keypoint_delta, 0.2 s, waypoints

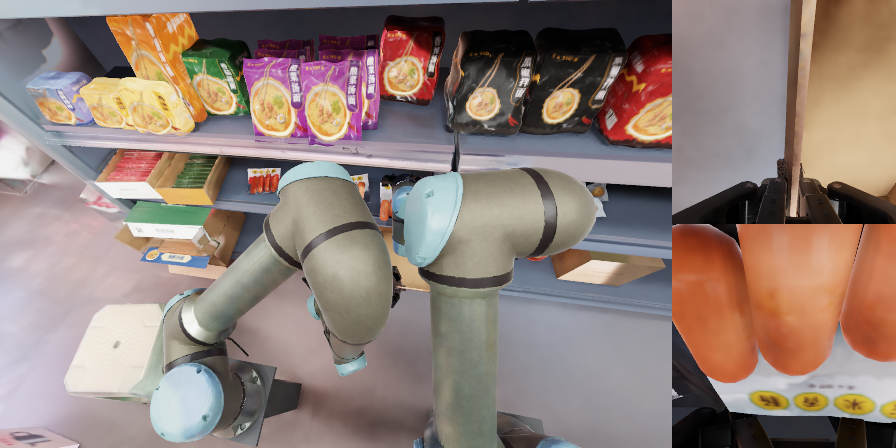R 171 732 637, 13 58 80, -99 1 15, 60. L 140 878 286, 54 82 20, 16 -33 93, 7. Camera 761, -7 85 53, 100 9 0

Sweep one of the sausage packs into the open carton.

R496499485496500500505500499 L500500500499502494501498506
